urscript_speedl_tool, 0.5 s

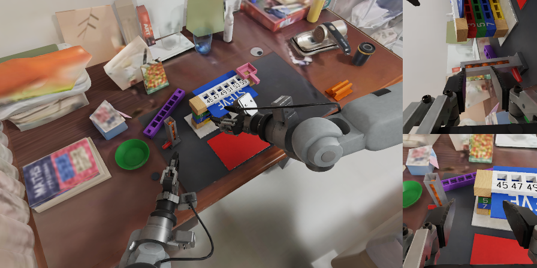R 45 604 434, -59 53 61, 73 3 68, 57. L -80 677 328, 11 17 98, 0 98 -17, 28. Camera 814, -1 86 52, 100 1 0

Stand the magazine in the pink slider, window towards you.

speedl(in_tool([-0.038, -0.075, 0.066, 0.00, 0.05, -0.05]), a=5) # right
rq_move(113) # right
speedl(in_tool([-0.094, 0.005, -0.050, -0.10, -0.01, 0.02]), a=5) # left
rq_move(183) # left
